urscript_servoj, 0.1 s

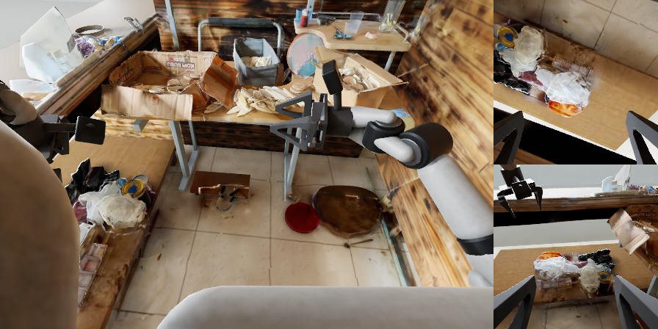R joints 1 39 -2 -139 35 30 -51, 474 -7 198, 22 97 -10, 98 -22 0, 69. L joints -66 99 -69 -121 5 28 -58, 386 417 137, 14 9 -99, -95 -27 -17, 89. Torso joints 480. Base. Camera 65 61 483, 70 -1 -71, 0 -100 1
servoj([0.0255, 0.6750, -0.0428, -2.4252, 0.6165, 0.5153, -0.8945]) # right
rq_move(61) # right
servoj([-1.1493, 1.7355, -1.1967, -2.1145, 0.0947, 0.4803, -1.0145]) # left
rq_move(3) # left
set_torso([0.480])
set_base([0.000, 0.000, 0.0000])

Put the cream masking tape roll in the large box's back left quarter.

set_base([0.010, 0.001, -0.0056])
